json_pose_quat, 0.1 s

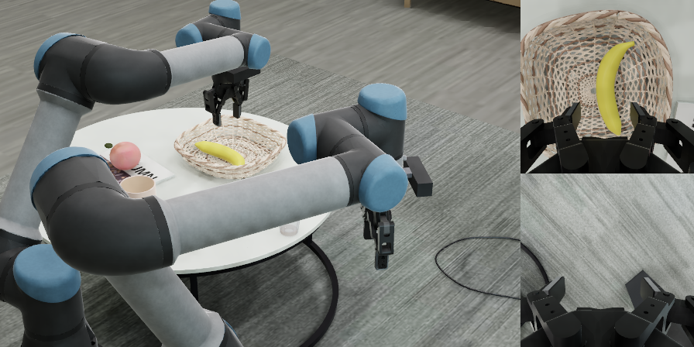R 332 -255 255, 2 -2 -100, -68 -73 0, 85. L 727 464 133, 0 0 -100, -100 8 0, 58. Camera -728 -910 1120, 65 57 -50, 66 -76 0
{"right": {"position": [0.332, -0.255, 0.255], "rotation": [0.006, 0.930, -0.368, 0.011], "gripper": 0.085}, "left": {"position": [0.727, 0.464, 0.133], "rotation": [0.002, 0.676, -0.737, 0.000], "gripper": 0.058}}

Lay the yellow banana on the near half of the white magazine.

{"left": {"position": [0.727, 0.464, 0.093], "rotation": [-0.001, 0.673, -0.740, 0.001]}}
